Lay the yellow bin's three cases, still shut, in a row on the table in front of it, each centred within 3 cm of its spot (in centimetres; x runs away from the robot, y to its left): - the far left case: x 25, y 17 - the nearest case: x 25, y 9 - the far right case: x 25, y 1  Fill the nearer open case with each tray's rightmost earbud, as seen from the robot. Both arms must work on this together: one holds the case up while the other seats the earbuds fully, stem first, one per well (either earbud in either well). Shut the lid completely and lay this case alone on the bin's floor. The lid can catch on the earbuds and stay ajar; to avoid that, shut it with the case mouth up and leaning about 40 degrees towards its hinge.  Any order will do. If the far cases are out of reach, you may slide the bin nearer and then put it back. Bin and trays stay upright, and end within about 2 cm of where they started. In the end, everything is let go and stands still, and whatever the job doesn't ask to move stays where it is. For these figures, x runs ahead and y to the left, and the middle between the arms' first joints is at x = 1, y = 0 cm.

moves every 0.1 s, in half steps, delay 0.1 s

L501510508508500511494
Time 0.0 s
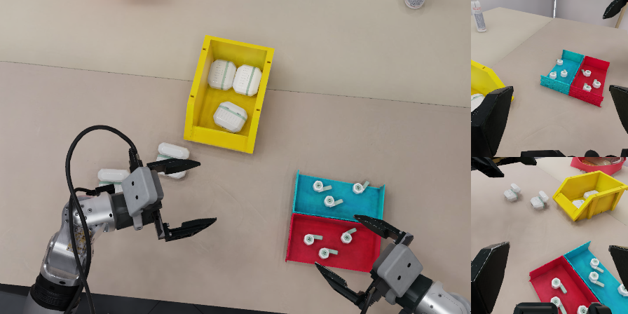C573 R535709285428532561564497577082e573709215 L491709303595517527529493404082e435714250

L501520518515502520494
L500530526521504531488
L501534530524504535488
L501538530524504537488
L501538532524502537488
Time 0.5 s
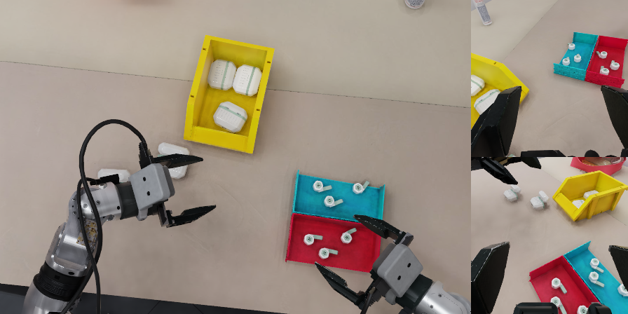C573 R535709285428532561564497577082e573709215 L492714307591530529527510404066e435712253

L499538533526502538488
L499538533526504538488
L497536535526504538488
L497536535526502538493
L497536535526502538500
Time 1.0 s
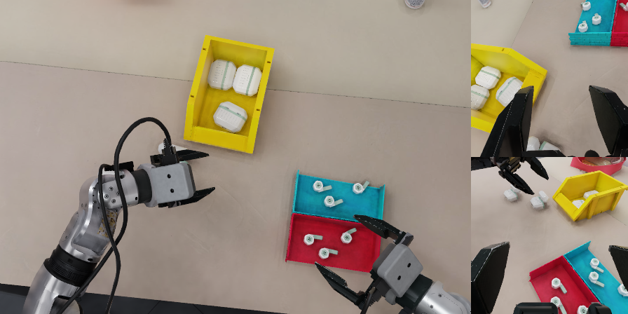C573 R535709285428532562564497577082e573709215 L493722313582548532517534407045e437709258

L497536535526502538500
L497534535526502538500
L499534535526502538500
L499532535526504536500
L499528531525504533500
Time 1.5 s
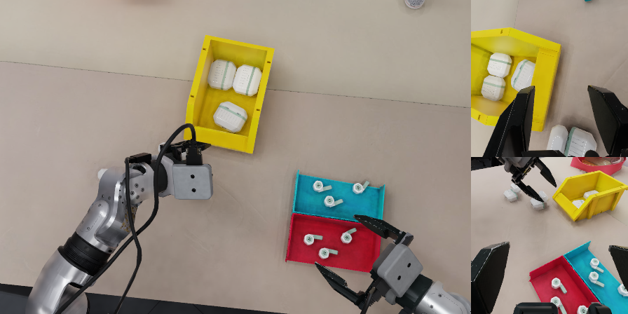C573 R535709285428532562564497577082e573709215 L493730321566563542501555416044e440707262

L498522525520502525500
L499516520515500520500
L501510520515500516500
L501508518513500516500
L499506518512500514500
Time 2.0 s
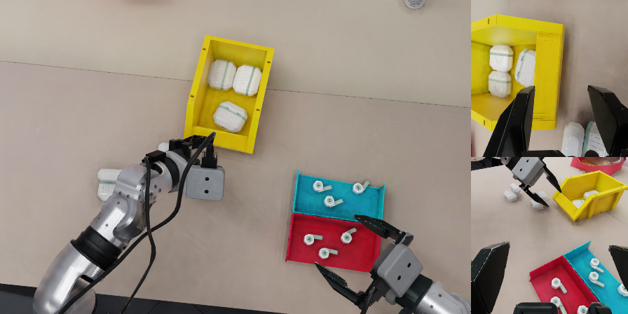C573 R535709285428532562564497577082e573709215 L492735324557567547491562422044e442707264

L501506518512502514500
L499506518512500514500
L500502514510500511500
L500496510507500505500
L499494508
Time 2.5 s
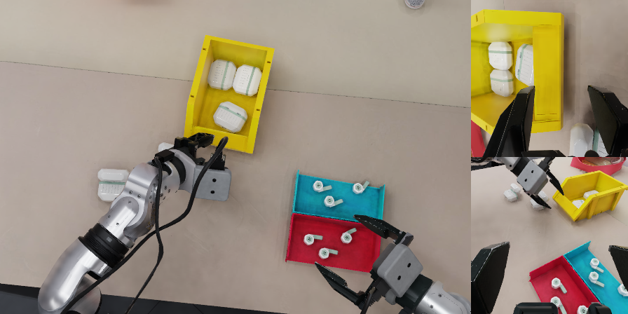C573 R535709285428532562564497577082e573709215 L492738326551569551484566426044e444707265

L501492508
L501490508
L503490506
L503492504
L500494502
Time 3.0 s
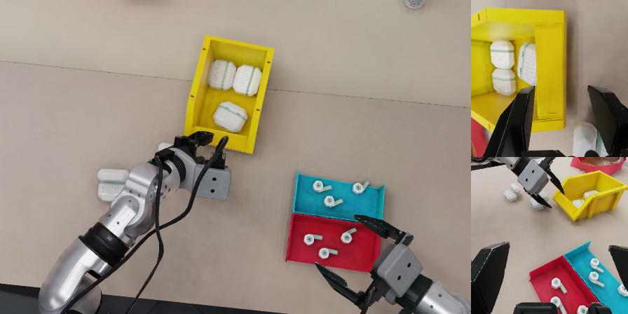C573 R535709285428532562564497577082e573709215 L492737327550569552483567427044e444707265

L500496502
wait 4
L508506511
L513512518
L516516522
L511520517498498502500
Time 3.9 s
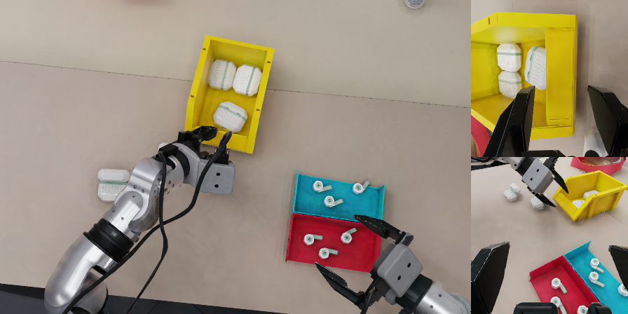C573 R535709285428532562564497577082e573709215 L494737330551568553484568428044e446707266

L505516509
L503516506
L505514505
L509516507
L509516507
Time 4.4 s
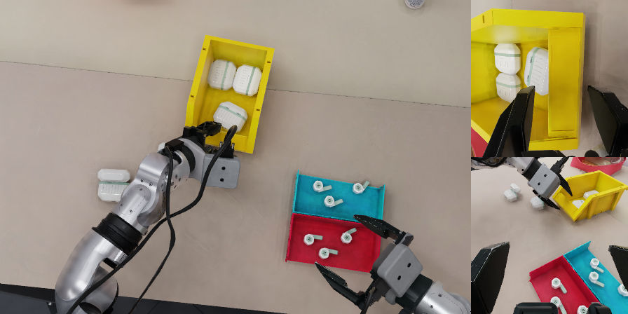C573 R535709285428532562564497577082e573709215 L496740332550568553485568428044e450707268

L509516505
L506512501498502502491
L502508500498502502491
L502504498500502502482
L502502498500500500482
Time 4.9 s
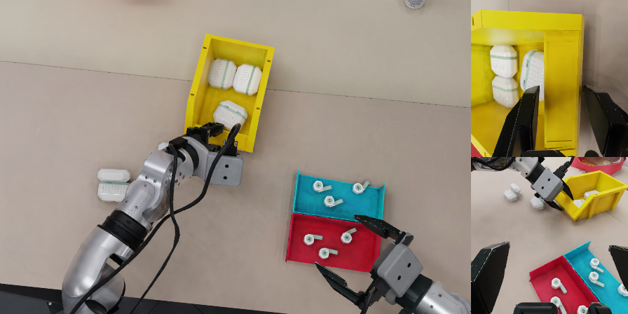C573 R535709285428532562564497577082e573709215 L497741333550568553485567428034e452707269

L504502497500500500482
L504502497500502500491
L502502498500502500491
L502502498500502500491
hold
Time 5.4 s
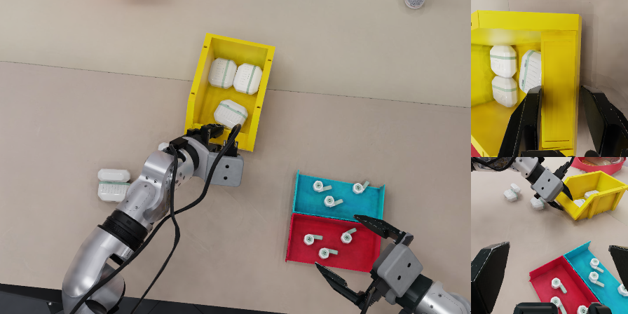C573 R535709285428532562564497577082e573709215 L497741333550568553485567428031e452707269

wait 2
L518502485
L536502470500498500490
L542500445
L539500427498498500490
L523498442
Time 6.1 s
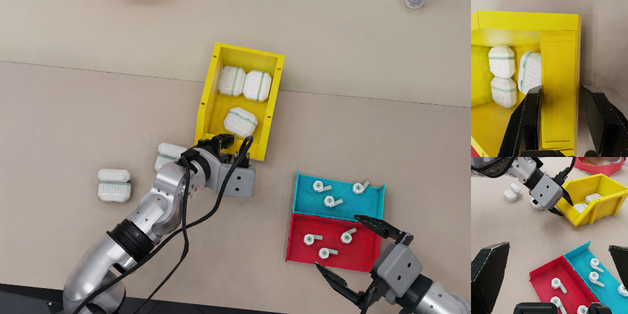C573 R535709285428532562564497577082e573709215 L502742327550568553485568428031e451710267

L509498440500496502490
L494500432500494502490
L493498440
L492498438
L492498436502496500490
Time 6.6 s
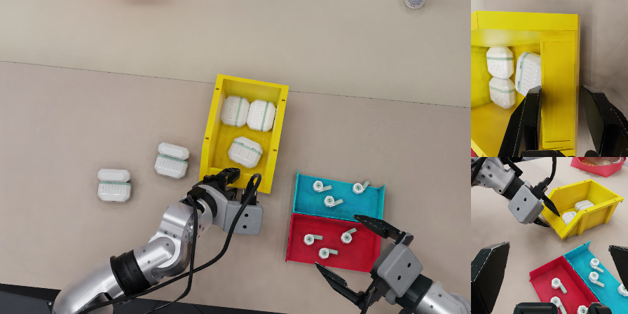C573 R535709285428532562564497577082e573709215 L503742312549569554486567427031e446714260

L491498441
L492498449502496500490
L493498457
L494498460502496500490
L495498466
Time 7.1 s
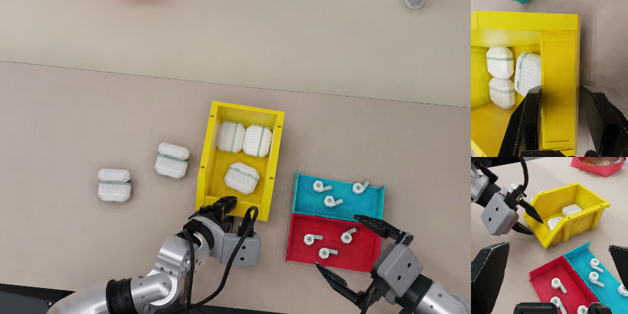C573 R535709285428532562564497577082e573709215 L502742301548569555488567427031e443716256

L494498475
L495498483
L496498486502496500490
L496498486
L496500484
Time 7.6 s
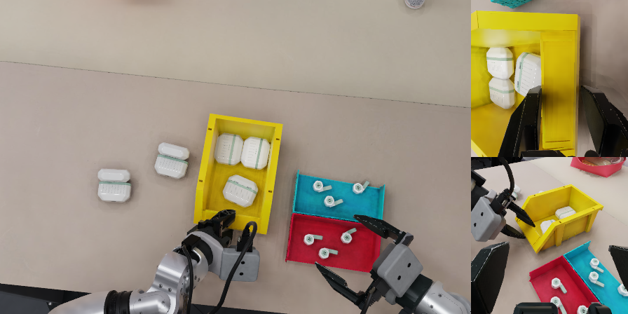C573 R535709285428532562564497577082e573709215 L501742297547569555488567426031e442717254

L495500483
L496498484
L496498490502498500514
L497498496502498500513
L498500498500498500509
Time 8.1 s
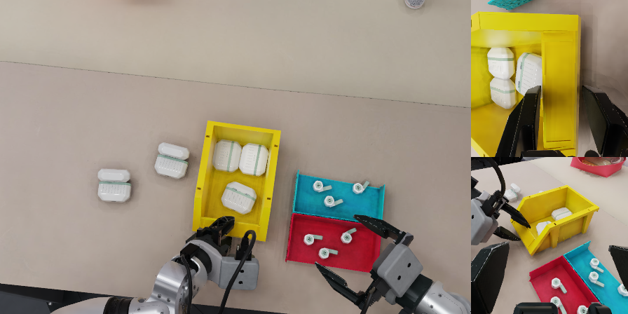C573 R535709285428532562564497577082e573709215 L501741294547568556489568427042e442718253

hold
hold
L498502498
L500502498
hold
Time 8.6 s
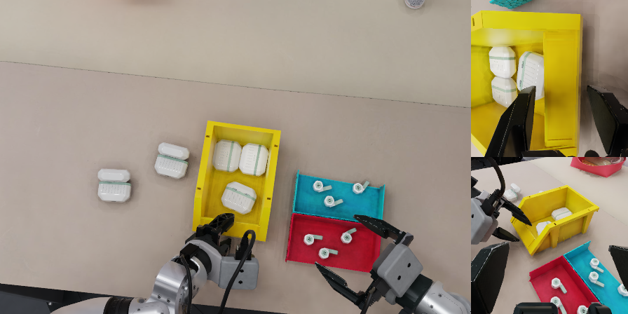C573 R535709285428532562564497577082e573709215 L501741294547568556489567427043e442717253

hold
hold
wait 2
L490478489495502505500
L482454478489504508500
L485440484478506514500
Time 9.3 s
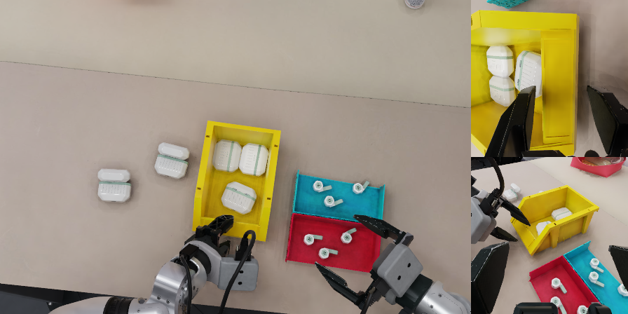C573 R535709285428532562564497577082e573709215 L499738293546571554487565425043e442715256

L493448491466508517500
L497470507459508521511
L495488519455508521511
L500502536457508521507
L505508548457508521500
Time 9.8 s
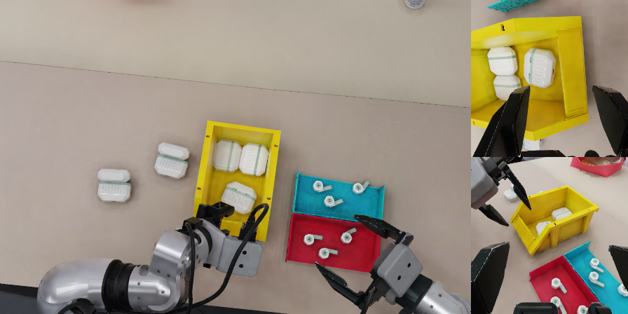C573 R535709285428532562564497577082e573709215 L499731294539586533474545414053e445704267

L506514550459508521500
L503512546462506518500e538450535
L499512535470506513500e528452526
L500516524473504510500
L501518518477502508500
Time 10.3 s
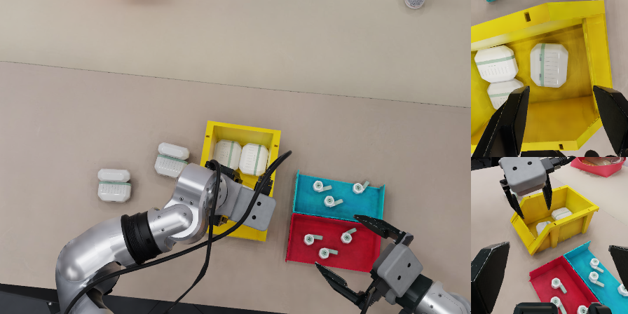C573 R535709285428532562564497577082e573709215 L500733303526596508464518409053e453696274

L503510518483502507500
L501506518485502506500
L500500514488502504500e516470510
L502502512490502502500e516470510
L500506510488500502500
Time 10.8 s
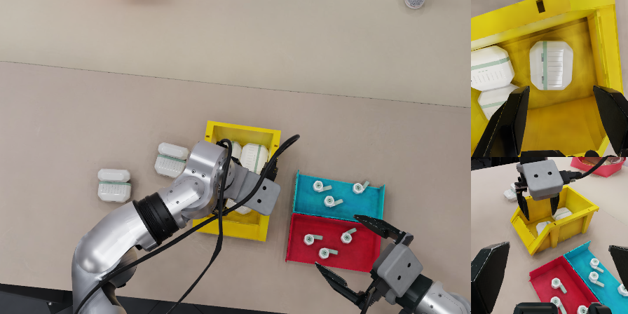C573 R535709285428532562564497577082e573709215 L500737306519598496460504409053e459693276

L503510508488500502500
L504500510494498499500
L501492508
L503488506
L503488506
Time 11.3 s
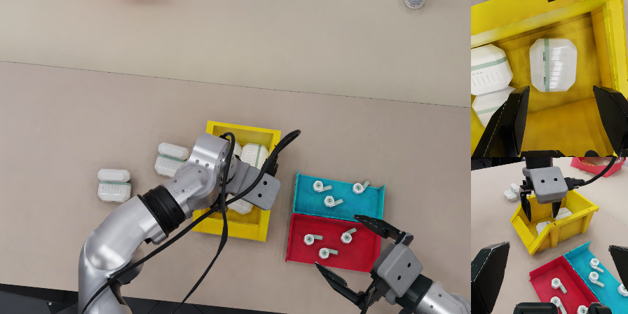C573 R535709285428532562564497577082e573709215 L500739307518598492459500409053e462692277

L503488506
L503488506
L503490506
L503492504
L502496502
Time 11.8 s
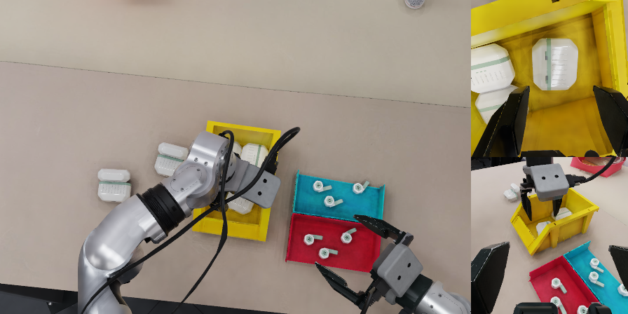C573 R535709285428532562564497577082e573709215 L501738307519598492460500408053e462691277

hold
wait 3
L506516499
L512534500
L512544498
L506544499
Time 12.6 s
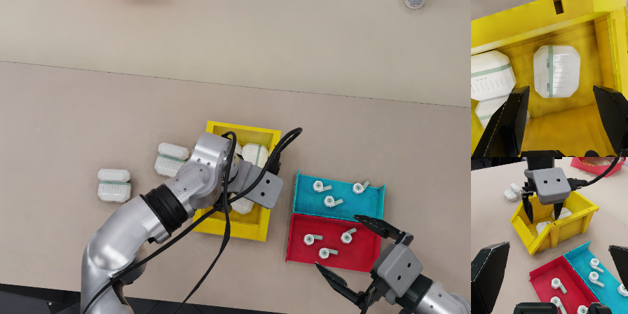C573 R535709285428532562564497577082e573709215 L503741307520598491460500408053e463692277

L500540500
L502538500
L498528500e510502500
L496516501e506496501
L495508497
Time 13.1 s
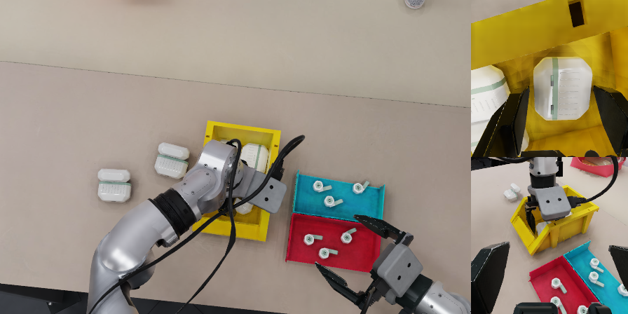C573 R535709285428532562564497577082e573709215 L503747307520598492460500408053e465695276

L497506496
L498504498498502502494
L498504500498502502494
L500504500498502502488
L500502498500500502488
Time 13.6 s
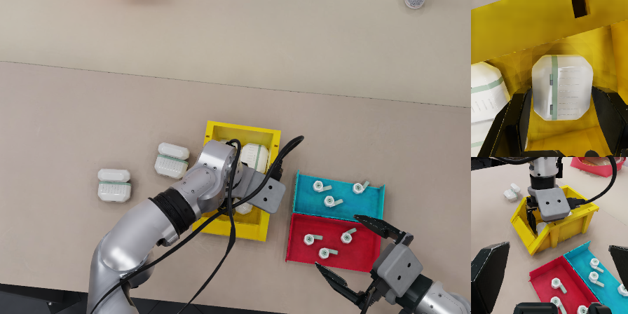C573 R535709285428532562564497577082e573709215 L503748307519598491460500408046e465695276

L500500498500500500488
L500500498500500500494
L498502500500500500494
L500490500500500500494
L500478500500500500504
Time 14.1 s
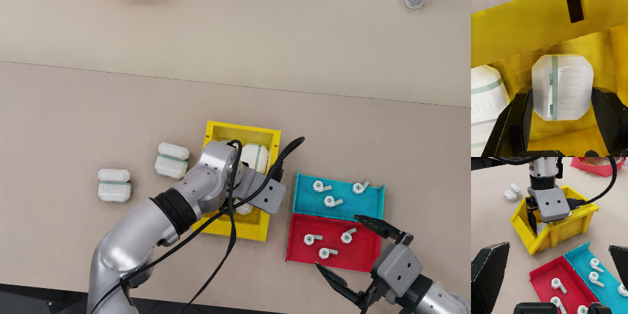C573 R535709285428532562564497577082e573709215 L503748307519598491460500408046e465694276

L500466500
L502458500
L504470499
L504482499
L504494499
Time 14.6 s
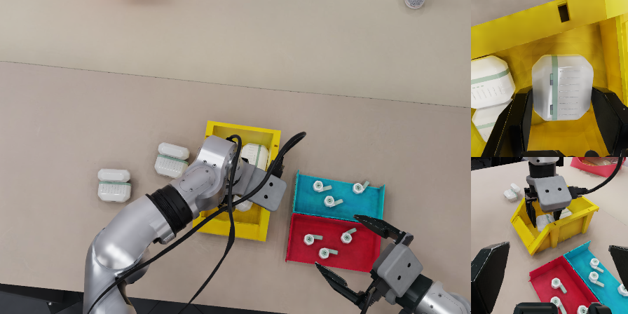C573 R535709285428532562564497577082e573709215 L503742307518598492460500408046e464692277

L504494501
L502494502
L502494502
L502496502
hold
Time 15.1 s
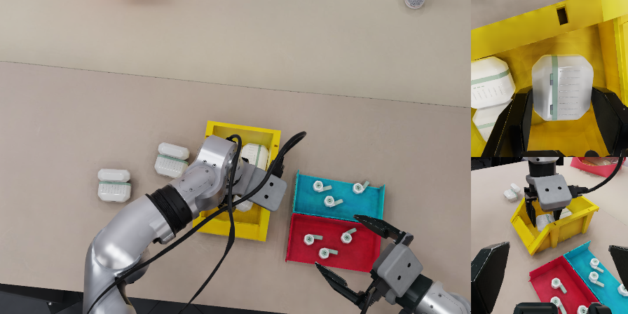C573 R535709285428532562564497577082e573709215 L503742307519598492460500408046e464691277

hold
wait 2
L487472482500494500500
L474444466500488500500
L465430447508482497500
L470436436515480494500
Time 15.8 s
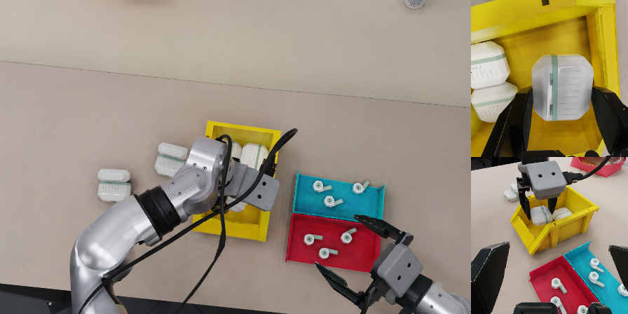C573 R535709285428532562564497577082e573709215 L499734304519598495466502406046e457689276

L475468445527482490500
L483500458535484489500e448508478
L487518470539486488500e458526478
L484520474541484488500
L476530463523486492500
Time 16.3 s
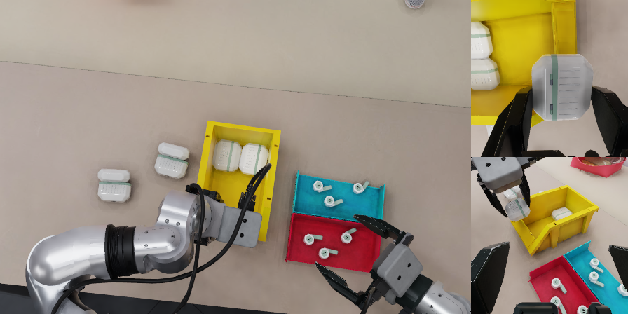C573 R535709285428532562564497577082e573709215 L494732294525595516478521405046e445688272

L468534460508486497500
L474522474500490498500
L481518479486496502500
L483516480475500506500
L480526473461502508500
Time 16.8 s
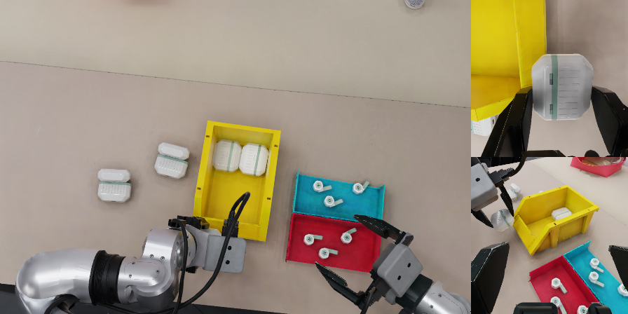C573 R535709285428532562564497577082e573709215 L489738287525595518485522404046e440695268

L479528469457504511500
L484534476471502507500
L492536485483498505500
L495536491492496503500
L497530494494498503500
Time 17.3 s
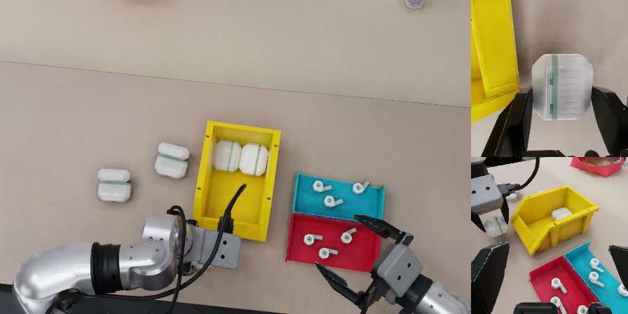C573 R535709285428532562564497577082e573709215 L486743283521598498484501401046e440694268

L495526495
L495520497
L495520497
L496520499500498500500
L498524498
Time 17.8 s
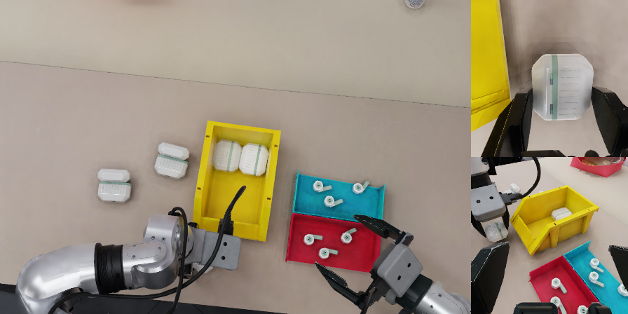C573 R535709285428532562564497577082e573709215 L486747283521598496485499401046e440696268

L498518500
L498510502
L496506501
L496506499500500502514
L496506499500500502508
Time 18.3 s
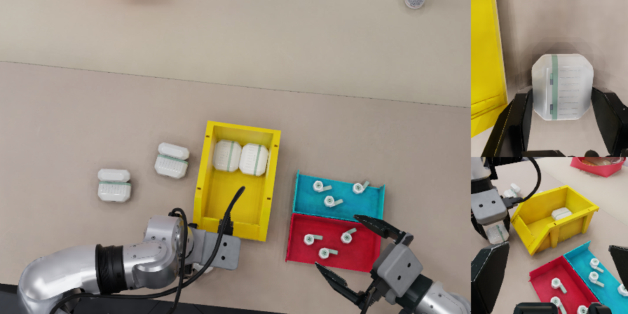C573 R535709285428532562564497577082e573709215 L486748283521598495486499401047e440697267

L496506499
L498506498
L498504498
hold
hold
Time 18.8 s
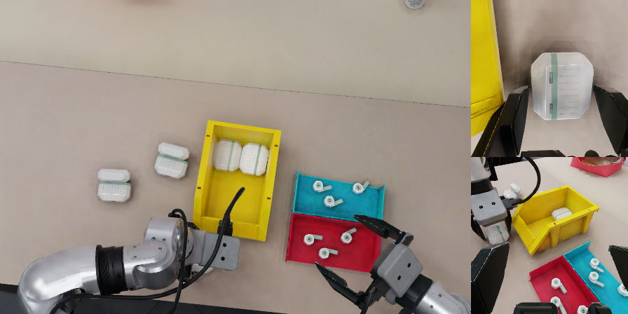C573 R535709285428532562564497577082e573709215 L486749283521598496486499401054e441696268

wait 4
L500468502
L503434504502500500500
L518400524510500496500
L532388540513502492500
L541426556515500492506
L544468564511500492506
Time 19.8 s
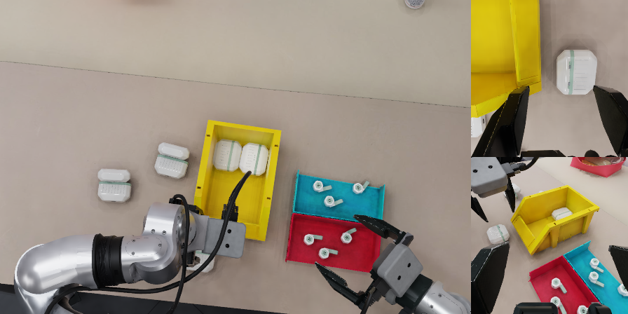C573 R535709285428532562564497577082e573709215 L490731290523597505485509402055e443689271

L547496570511500494500
L531496556512500496500
L529502558512500496500
L534506564514500496500
L544510576516500496500
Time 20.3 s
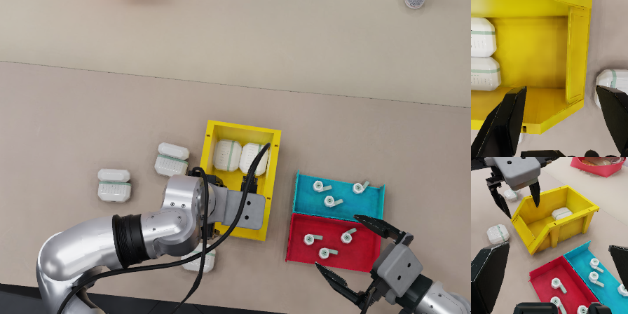C573 R535709285428532562564497577082e573709215 L497733300525596509484513402059e450689274

L532504560514498496500
L527506557512498496500
L527506555512500496500
L530508552512502496500
L523502547512500496500
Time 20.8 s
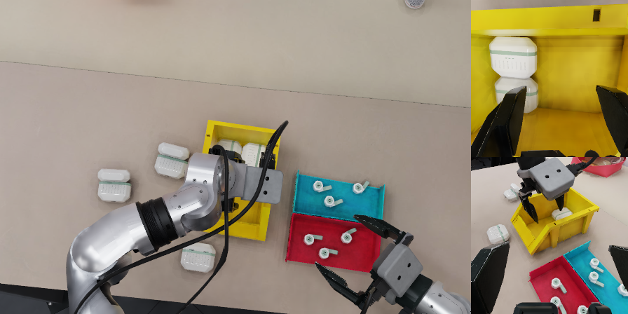C573 R535709285428532562564497577082e573709215 L504737312527595516485520403059e458691276

L520500537510500496500
L519498529508500497500
L514498524508500497500
L514498522508502497500
L513496520506502497500
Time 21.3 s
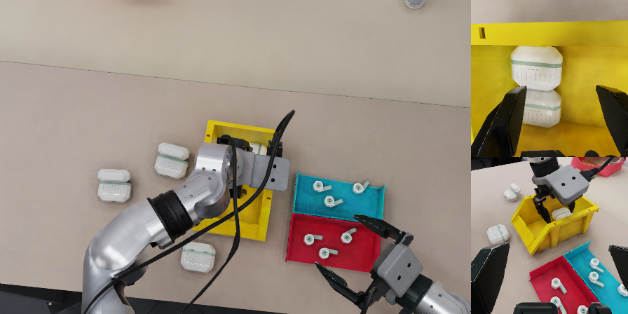C573 R535709285428532562564497577082e573709215 L507739318529594520486525404059e463693277

L515498518
L513498518506500499500
L511494517506500499500
L508492511
L507490507
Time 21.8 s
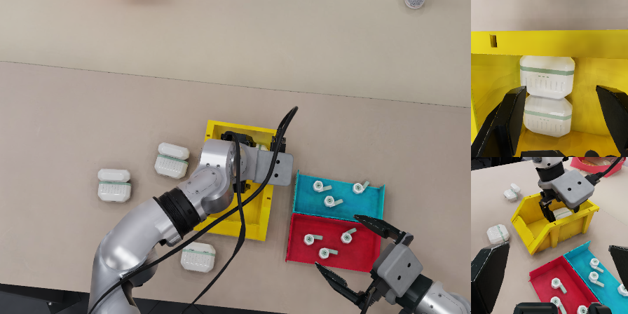C573 R535709285428532562564497577082e573709215 L508741321529593522487526404059e466694277

L507488505
L509488505
L507488505
L505490503
L504494501
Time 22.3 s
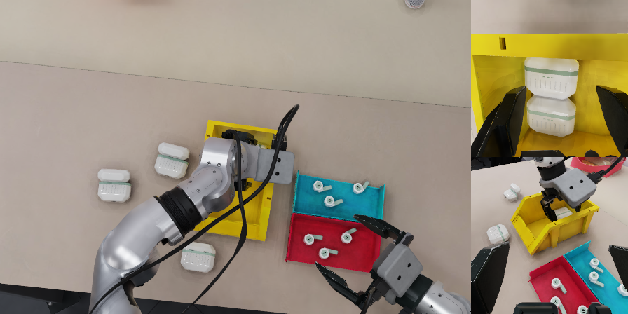C573 R535709285428532562564497577082e573709215 L509740321529593523486528405059e467693277

hold
hold
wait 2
L500504510504502499500
L502508524506502499500
L501518522506502499500
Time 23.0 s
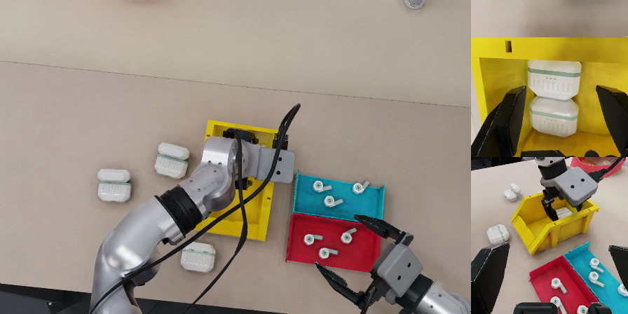C573 R535709285428532562564497577082e573709215 L509740323530592524485529406059e468693277

L498528514
L495530509
L496532503498500500500
L496524501496500501500
L494516499494500501500
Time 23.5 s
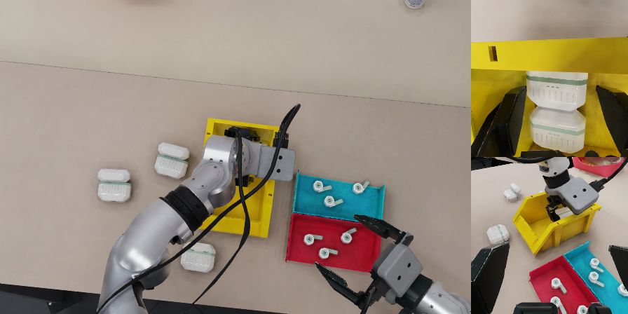C573 R535709285428532562564497577082e573709215 L510745324531592524485530406059e471695276

L493510497492500503500
L493510493488498504500
L494510487488498504500
L493512483488498502500
L492512477488500502500
